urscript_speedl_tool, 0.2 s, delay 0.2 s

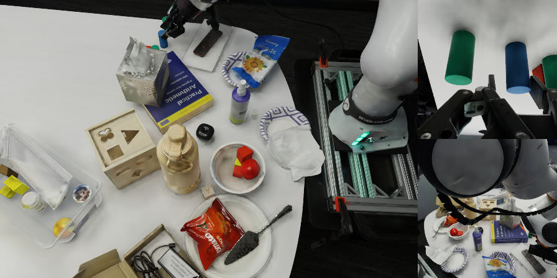R -154 788 823, -68 74 -5, 8 0 -100, 46. Camera 848, 0 89 46, 100 0 0

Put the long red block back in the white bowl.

speedl(in_tool([-0.081, 0.044, -0.005, -0.13, 0.47, 0.23]), a=5)
rq_move(140)
